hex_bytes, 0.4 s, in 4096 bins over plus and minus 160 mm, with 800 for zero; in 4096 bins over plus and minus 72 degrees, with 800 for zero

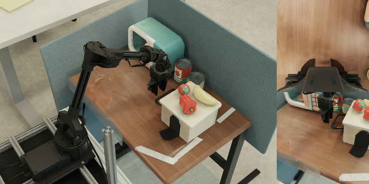R 73 937 942, -1 100 0, 77 1 64, 31. Camera 981, 0 71 70, 100 0 0

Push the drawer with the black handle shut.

94F6FD5577F17FF8CD000
